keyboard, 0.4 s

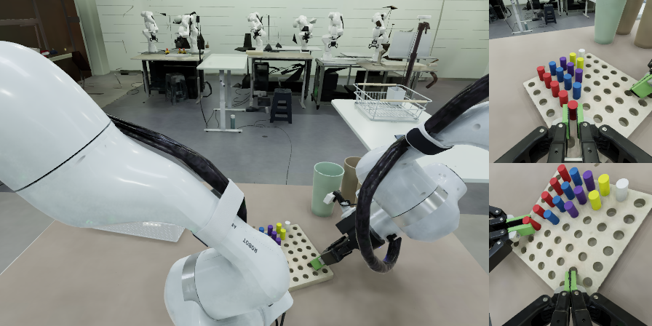R 182 534 478, -65 76 7, 53 38 76, 0. L 57 528 467, 29 38 88, 95 -1 -31, 12. Camera 565, 1 48 88, 100 -1 0

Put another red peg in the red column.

L> f3 x12
